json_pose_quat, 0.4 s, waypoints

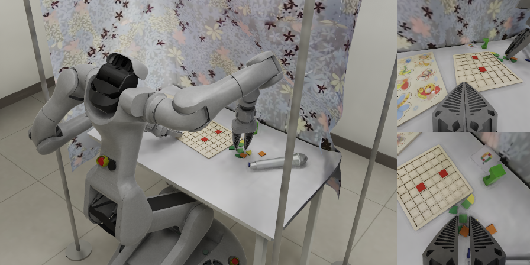R 541 -79 28, 14 15 -98, 74 -68 0, 32. L 451 194 19, 75 -25 -61, -32 -95 0, 0. Camera -855 -990 1234, 64 52 -56, 63 -77 0
{"right": {"position": [0.541, -0.079, 0.028], "rotation": [0.042, -0.910, -0.400, -0.096], "gripper": 0.032}, "left": {"position": [0.451, 0.194, 0.019], "rotation": [0.072, 0.885, -0.145, 0.437], "gripper": 0.000}}

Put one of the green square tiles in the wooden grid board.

{"right": {"position": [0.544, -0.076, 0.018], "rotation": [0.042, -0.909, -0.403, -0.097], "gripper": 0.033}, "left": {"rotation": [0.072, 0.885, -0.144, 0.436]}}
